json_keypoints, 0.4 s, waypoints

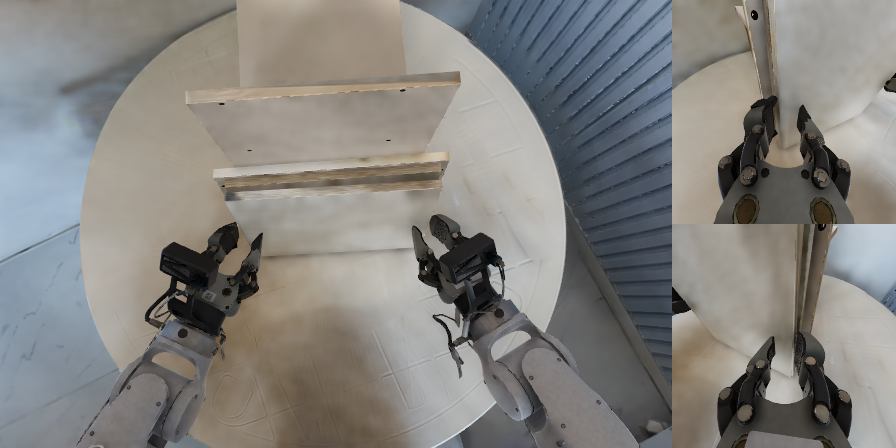R 404 -127 120, 83 51 -23, 50 -86 -13, 27. L 389 132 128, 89 -40 -24, -38 -92 10, 27. Camera 300 -7 896, 14 1 -99, 0 -100 -1
{"right": {"points": [304.6, -188.0, 147.0, 392.5, -106.6, 122.9, 415.5, -146.5, 116.9]}, "left": {"points": [282.1, 179.3, 156.5, 379.5, 110.1, 130.4, 397.6, 153.3, 125.9]}}

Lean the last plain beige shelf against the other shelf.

{"right": {"points": [305.9, -187.8, 145.9, 395.1, -108.3, 121.9, 415.7, -143.9, 116.6]}, "left": {"points": [283.7, 179.3, 156.0, 382.0, 112.5, 129.6, 398.1, 150.7, 125.6]}}
